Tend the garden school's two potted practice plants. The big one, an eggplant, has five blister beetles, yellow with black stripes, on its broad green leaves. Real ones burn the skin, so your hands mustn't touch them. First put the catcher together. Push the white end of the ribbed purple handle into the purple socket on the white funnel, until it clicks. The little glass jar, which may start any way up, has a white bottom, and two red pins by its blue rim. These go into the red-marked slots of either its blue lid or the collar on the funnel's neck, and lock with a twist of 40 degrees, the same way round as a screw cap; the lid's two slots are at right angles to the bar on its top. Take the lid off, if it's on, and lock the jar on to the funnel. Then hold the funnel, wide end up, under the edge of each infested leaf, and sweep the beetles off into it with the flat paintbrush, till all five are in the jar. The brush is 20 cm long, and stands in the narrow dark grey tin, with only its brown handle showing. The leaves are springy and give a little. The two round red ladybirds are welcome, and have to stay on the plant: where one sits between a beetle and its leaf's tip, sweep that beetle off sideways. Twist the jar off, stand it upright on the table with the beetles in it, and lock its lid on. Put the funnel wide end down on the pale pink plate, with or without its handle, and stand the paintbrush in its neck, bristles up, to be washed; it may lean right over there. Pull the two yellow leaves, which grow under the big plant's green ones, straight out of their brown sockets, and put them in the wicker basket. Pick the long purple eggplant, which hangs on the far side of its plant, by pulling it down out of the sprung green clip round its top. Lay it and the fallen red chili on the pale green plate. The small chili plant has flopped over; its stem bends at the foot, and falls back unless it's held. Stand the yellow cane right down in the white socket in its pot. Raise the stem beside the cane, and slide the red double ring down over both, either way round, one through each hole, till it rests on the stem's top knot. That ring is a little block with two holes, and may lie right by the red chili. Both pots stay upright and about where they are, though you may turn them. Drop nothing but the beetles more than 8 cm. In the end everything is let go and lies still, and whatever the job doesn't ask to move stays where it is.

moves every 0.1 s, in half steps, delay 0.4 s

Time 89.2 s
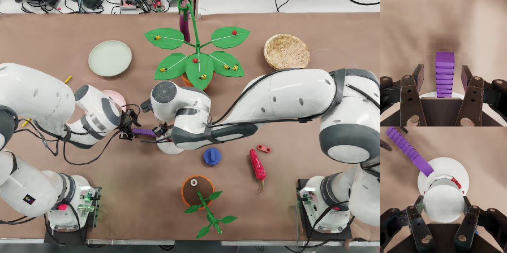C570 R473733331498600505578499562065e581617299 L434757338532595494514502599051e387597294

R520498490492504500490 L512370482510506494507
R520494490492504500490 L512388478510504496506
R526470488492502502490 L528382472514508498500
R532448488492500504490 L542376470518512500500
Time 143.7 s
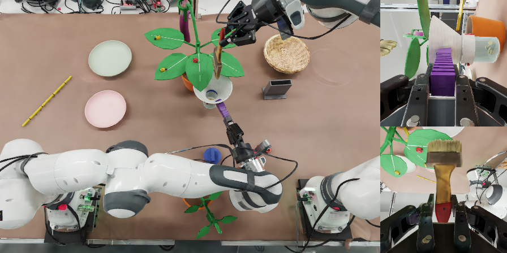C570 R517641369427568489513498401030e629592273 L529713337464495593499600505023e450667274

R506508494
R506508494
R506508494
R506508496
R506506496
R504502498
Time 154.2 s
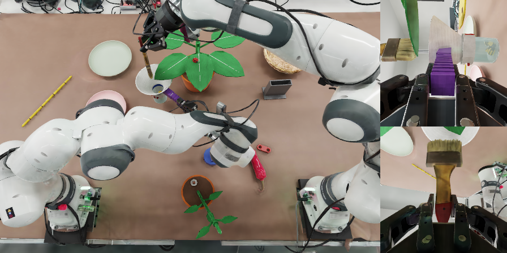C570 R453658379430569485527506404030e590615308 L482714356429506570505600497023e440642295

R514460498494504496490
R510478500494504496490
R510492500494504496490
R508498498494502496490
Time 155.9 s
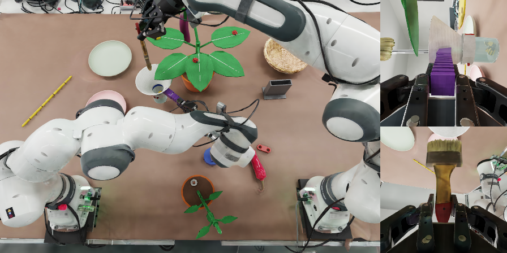C570 R455645379430570484526504404030e590615308 L482714356429506570505600497023e440642295

R496496496
R496496496
R496496498
R496496498
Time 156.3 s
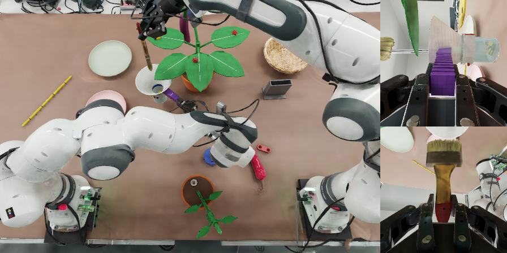C570 R455645379430570483526503403030e590615309 L482714356429506570505600497023e440642295

R496498498
R496498498
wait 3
R500500504500502502490 L492500502500502500490
R504500510500504502490 L484500502500504500490
R516500528500512506490 L462502506500508500490
R528502546500520508490 L438504508502514500490
R540502560500526512490 L412502513502520500490
R552502562498530514490 L392498517502524498490
R554498548498526514490 L394490519500524498490
R560496546498528514490 L390484519500526498490
R562494546498528514490 L388482519502528498490
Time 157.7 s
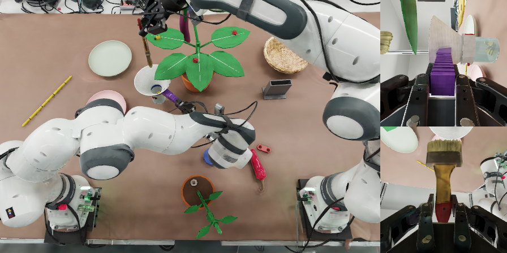C570 R456645384428569488521504402030e591615309 L479715356430504571504600498023e439640295

R560496542498528514490 L396484519502528498490
R566498550498530514490 L394486523502532498490
R570500557498534516490 L392486529502536498490
R562500544500528512490 L412486527500530498490
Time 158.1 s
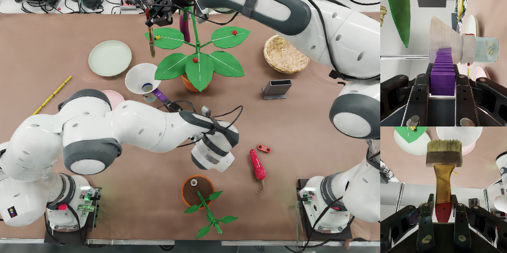C570 R461645395424564498507505400030e594613309 L467717357435503576503600499023e433630297

R560502540500526510490 L418480537500534498490
R558500536500524510490 L426476549502538498490
R550498528500520510490 L440470564502544498490
R546498520500516508490 L445466572502548500490
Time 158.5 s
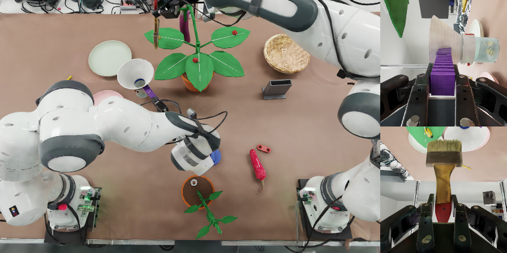C570 R467645404420559509492504400030e597610308 L455717360445501583502600501023e426621297

R540498508500512506490 L455464570502548500490
R532496500500508504490 L460464562502546500490
R530496494500506504490 L464470540500536498490
R528496492 L470472530498532498490
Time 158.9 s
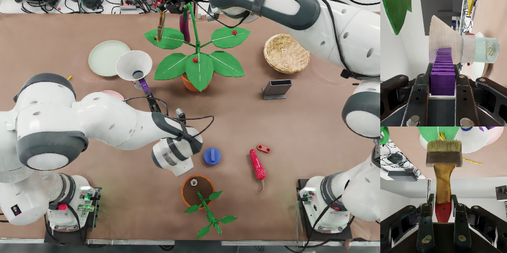C570 R471646411419556517482503402030e599609307 L449715368460498592501600503023e419614297

R528496492 L478476524498530498490
R528496492 L482476522498530500490
R526496492 L476480516496524498490
R526502490 L474484514496520498490
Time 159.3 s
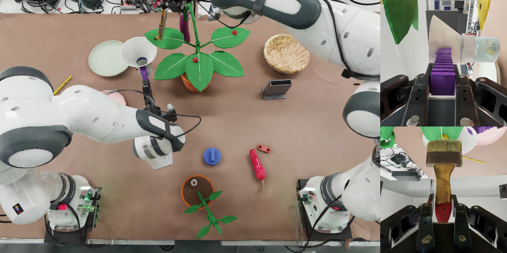C570 R472646412419555519479503402030e599609307 L447711378480494598500600506023e411608297

R520510490 L472484510496518498490
R514520492 L474484512496518498490
R510524494 L474486510496516498490
R510526496 L474486508494514498490
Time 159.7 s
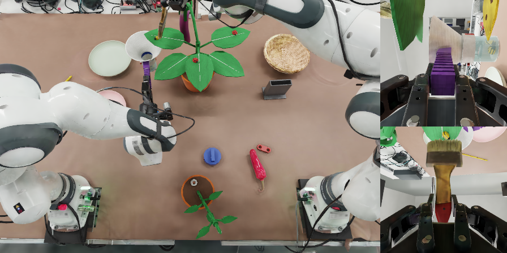C570 R473643413418553521477502403030e600608306 L449709382493492599500600508023e407606296

R508524496 L472488506494512498490
R508522496 L472488502494510498490
R508522496 L470490498494506498490
R508522496 L470492494494504498490
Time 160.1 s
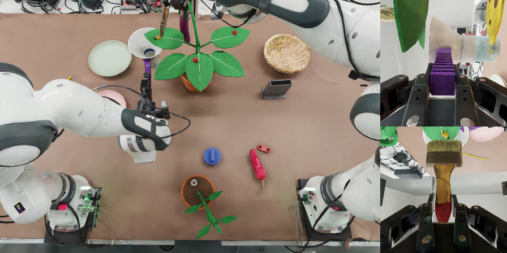C570 R475642412418553521477502403030e601607305 L449708384499491600501600509023e405605296

R508522496 L472494494494504498490
R508520496 L472494494494504498490
R508520496 L474494494494504498490
R508518496 L472494494494504498490
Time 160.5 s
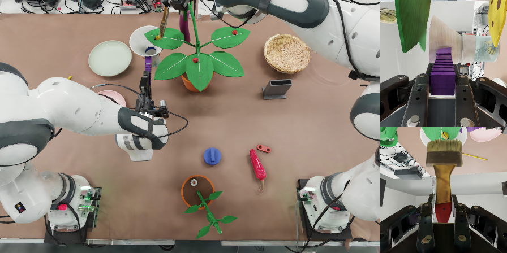C570 R475643412418553521477502403030e601607305 L449707386503491600501600509023e404604296

R506514496 L472494494494504498490
R506512496 L472494494494504498490
R506512496 L472494494494504498490
R506512496 L472494494494504498490
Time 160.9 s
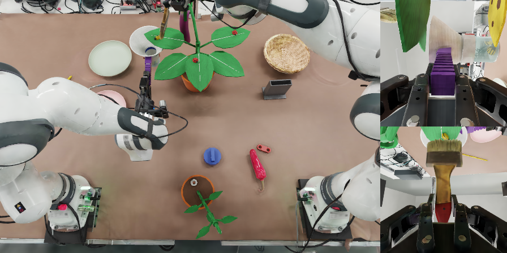C570 R475644412418553521477502403030e601607305 L449707386503491600500600509023e404604296

R506512496 L472492494494502498490
R506510498 L478488496
R504506498 L488486498
L498488500
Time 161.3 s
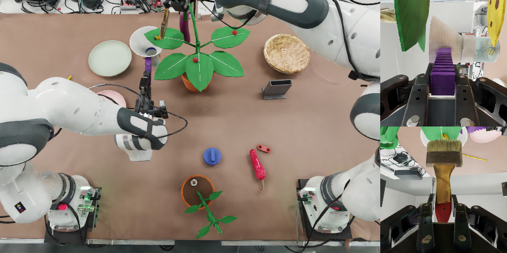C570 R475644412418553521477502403030e601607305 L449708385504492600500600508023e403603296

L502492500
L502496502
hold
hold
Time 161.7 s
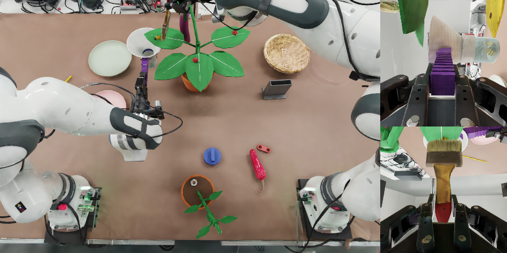C570 R476645412418554521477503403030e601607304 L446707385505494600501600506023e400601294

hold
hold
hold
hold
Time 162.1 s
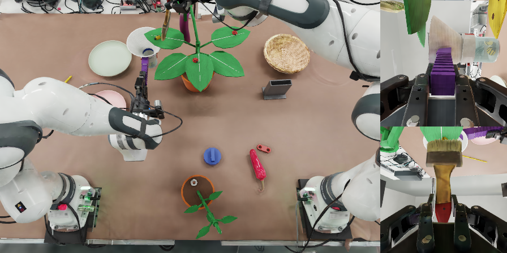C570 R476645411418554521477503403030e601606304 L446706385505494600501600506023e399601294

hold
hold
hold
hold
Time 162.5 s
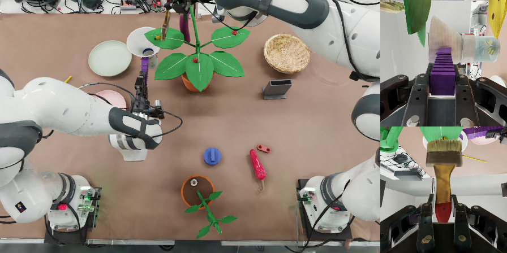C570 R476645411418554521477503403030e601606304 L446706385505494600501600506023e399601294

hold
hold
hold
hold
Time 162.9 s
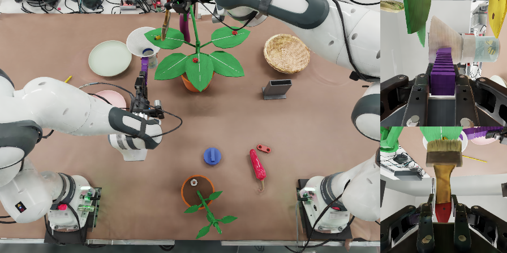C570 R476645411418554521477503403030e601606304 L446706385505494600501600506023e399601294

hold
hold
hold
hold
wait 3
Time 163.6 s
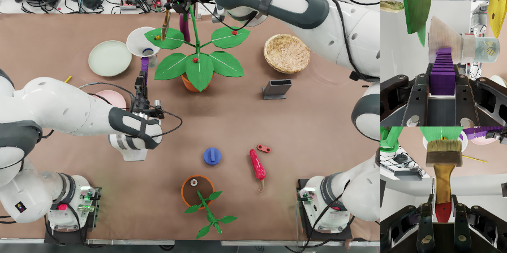C570 R476645411418554521477503403030e601606304 L446706385505494600501600506023e399601294

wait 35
R498506500
R498510500
R500526500
R500538498502500500490
R500548498
R498552496504498502490
R498544496
R500532498
R502518500
R502510500
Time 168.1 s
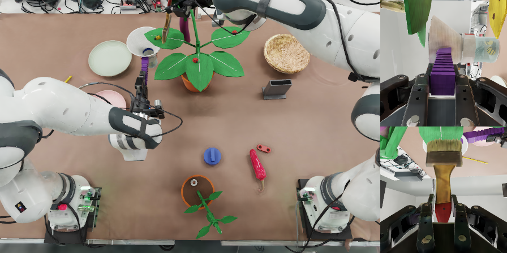C570 R476650411418553521477503403030e601607304 L446706385505494600501600506023e399601294

R504506500
R502506500
R498506502
R494506502
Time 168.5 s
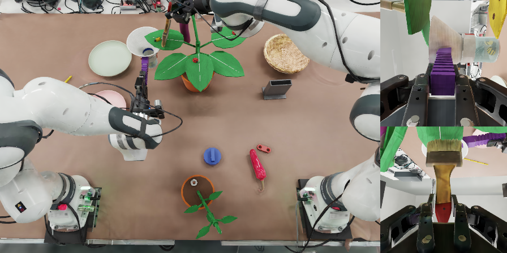C570 R475654411418553522477504403030e600607305 L446706385505494600501600506023e399601294

R484506504
R472506508
R462504510
R452504514
R448504518
R446504520
R448504522
R448504524
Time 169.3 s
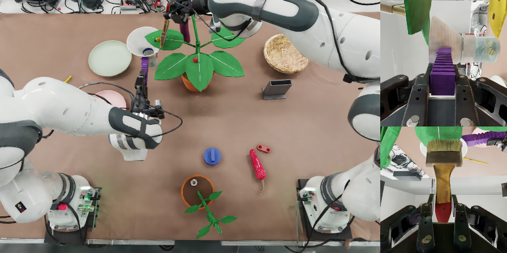C570 R473654410417552521478504403030e599608305 L446706385505494600501600506023e399601294

R450502524
R452502526
R452502526
R452502524
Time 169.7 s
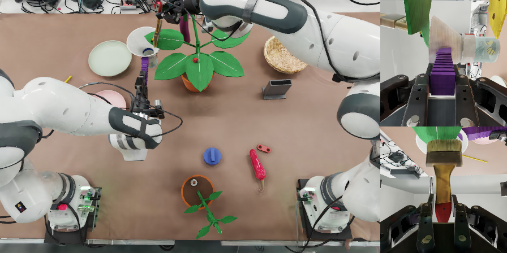C570 R467655411417551520479504402030e596611308 L446706385505494600501600506023e399601294

R452502524
R452504522
R454504522
R454504522
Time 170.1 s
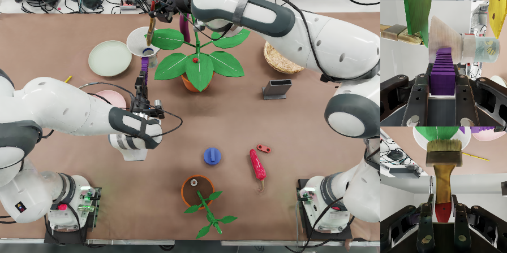C570 R460654412417551521478504402030e591616310 L446706385505494600501600506023e399601294

R464504520
R470504518
R482504516
R490504514498502494490
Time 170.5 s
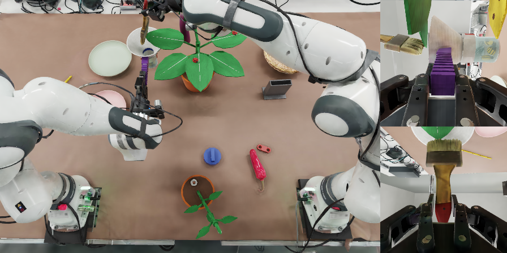C570 R454654414416551521478504403030e587621312 L446706385505494600501600506023e399601294

R496502510498502494490
R500502508498502494490
R500498508498502494490
R502494508498502494490
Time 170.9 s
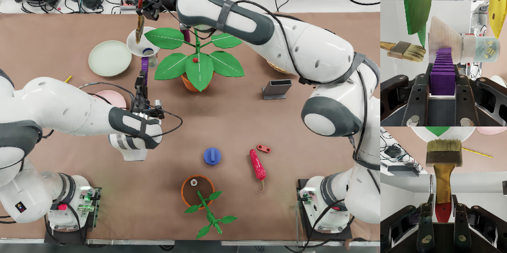C570 R450654415416550521478504403030e584625314 L446706385505494600501600506023e399601294

R504482506498502494490
R506472506498500494490
R508464504498500494490
R510458504498500494490
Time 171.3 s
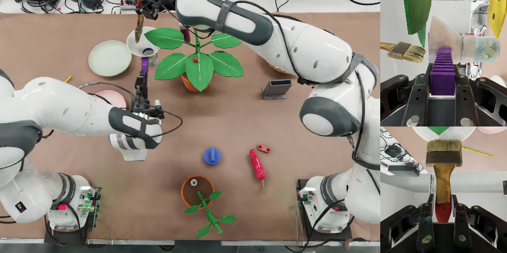C570 R450654415416550521478504403030e584626314 L446706385505494600501600506023e399601294

R510466504498502492490
R510474502496502492490
R510488500496502492490
R508496500498502492490
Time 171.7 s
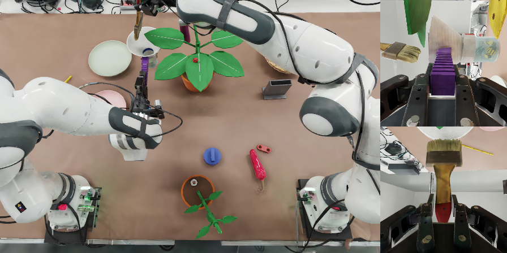C570 R450650416416550521478504403030e584626314 L446706385505494600501600506023e399601294

R510502502498502492490
R510504502498502492490
R510502502498502492490
R510504502498502492490
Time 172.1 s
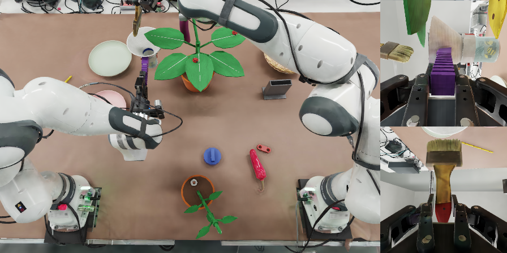C570 R450645416416550521478504403030e584626315 L446706385505494600501600506023e399601294

R510504502498502492490
R510502502498502492490
R510502502498502492490
R510504502498502492490
R510504502498502492490
R510502502498502492490
R510502502498502492490
R510502502498502492490
R510502502498502492490
R510502502498502492490
R508502500498502494490
R506500500
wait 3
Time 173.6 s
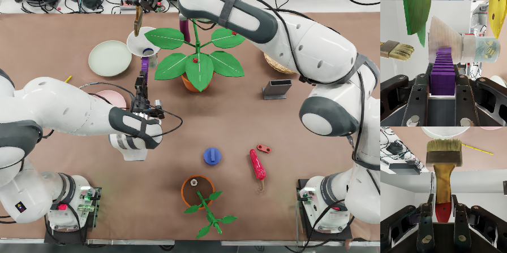C570 R450646416417551522477505403030e584626315 L446706385505494600501600506023e399601294

R510498492500498496490
R516496486
R536492468502494490490
R558490450504492486490
R576490433506490480490
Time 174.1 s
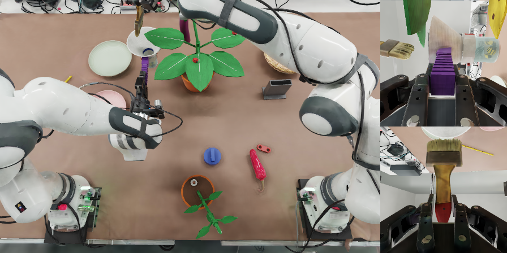C570 R451646416417552522477505403030e584625314 L446706385505494600501600506023e399601294

R587490419510488478490
R593492413510486476490
R575500427508488482490
R575504429508488482490
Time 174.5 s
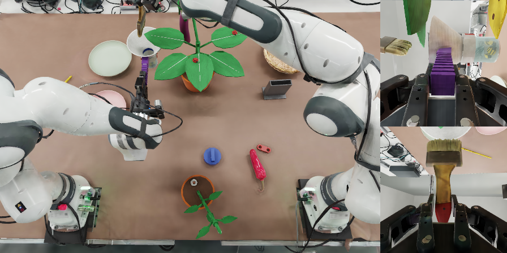C570 R453644414419555521479506402030e586622312 L446706385505494600501600506023e399601294

R577506429510486482490
R581506425512486478490
R568504436510488482490
R569498429510486484490
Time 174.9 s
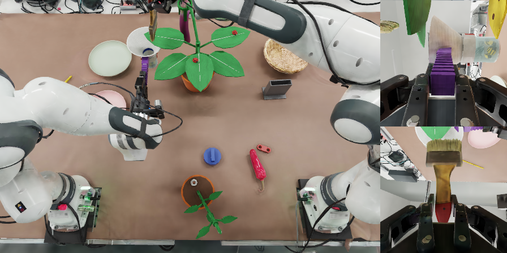C570 R463640405423561519483510402030e594611305 L446706385505494600501600506023e399601294

R573496425510486482490
R581496421512484480490
R568498434510486484490
R569496429510486486490
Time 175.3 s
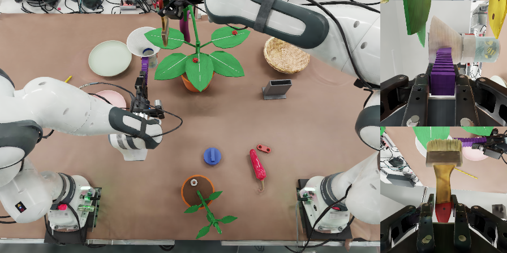C570 R472640398428567519489515402030e601604298 L446706385505494600501600506023e399601294

R571496427510486484490
R577496421512484482490
R564496434510486484490
R565494430510486484490
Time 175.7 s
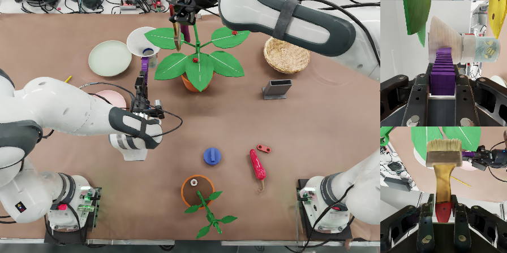C570 R482638390433572518494519402030e608599291 L446706385505494600501600506023e399601294

R569494427510484484490
R573496421512484482490
R558496432510486486490
R555504426510484484490
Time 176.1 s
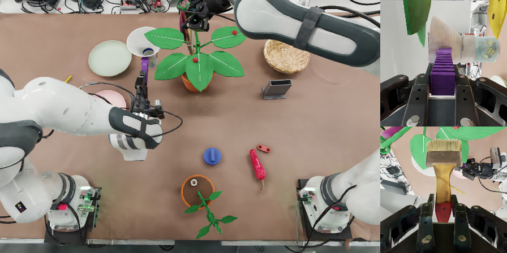C570 R490637383438577518500522403030e615595285 L446706385505494600501600506023e399601294

R555514418510484482490
R551522418512484482490
R545536414512482480490
R541548410514482478490
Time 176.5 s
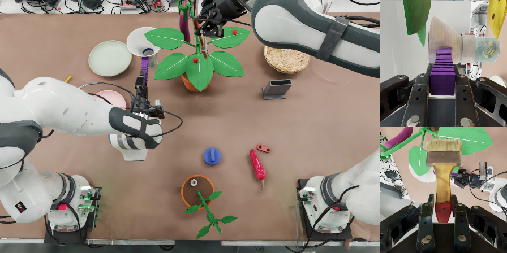C570 R500635374445581518507526404030e623593278 L446706385505494600501600506023e399601294

R535554414512482478490
R527564416512482478490
R521570420512484478490
R517576422512484478490
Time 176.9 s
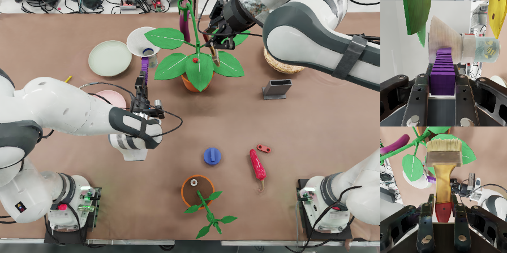C570 R507638365452586518516529406030e629592272 L446706385505494600501600506023e399601294

R512558436510488484490
R512558438512488486490
R512558438512486486490
R514566432514486484490
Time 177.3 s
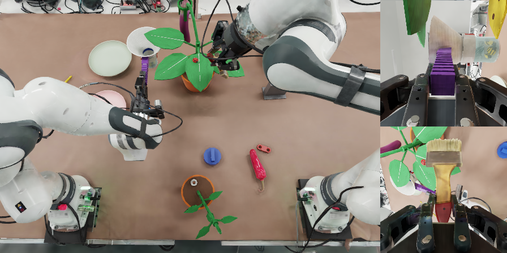C570 R511647354461590519526531409030e632592268 L446706385505494600501600506023e399601294

R510552444512488488490
R510554442512488486490
R510556440514486486490
R510564434514484484490
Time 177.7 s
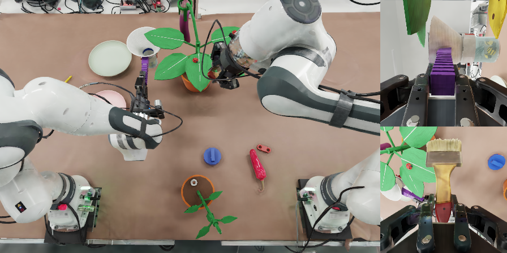C570 R512657346470593520534531411030e633592265 L446706385505494600501600506023e399601294

R508552444512486488490
R508554442512486486490
R510558442512486486490
R510566436514484484490
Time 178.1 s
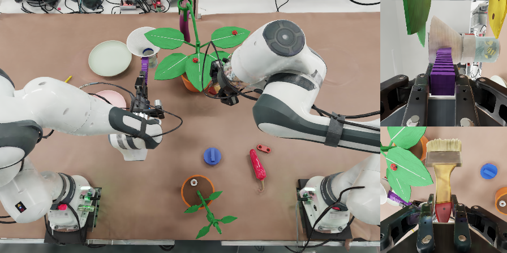C570 R513665340476594523540531414030e633592263 L446706385505494600501600506023e399601294

R508552446510486488490
R502560450512486486490
R496566456512484484490
R490576454512482480490
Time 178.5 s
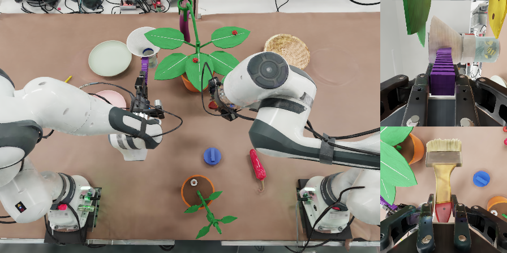C570 R515675331485595526548530418030e633592262 L446706385505494600501600506023e399601294

R478592458510480478490
R466600468510480476490
R460606476508482474490
R452606486506482474490
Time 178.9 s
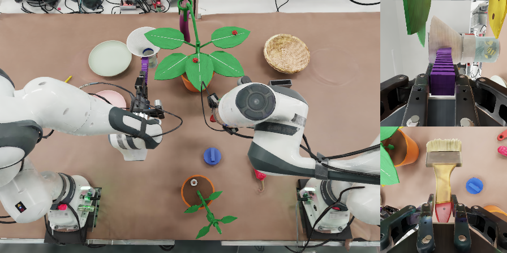C570 R517683324492595531555530422030e631592261 L446706385505494600501600506023e399601294

R444604490504482474490
R438602494504482474490
R444580494502486480490
R444580492500486480490
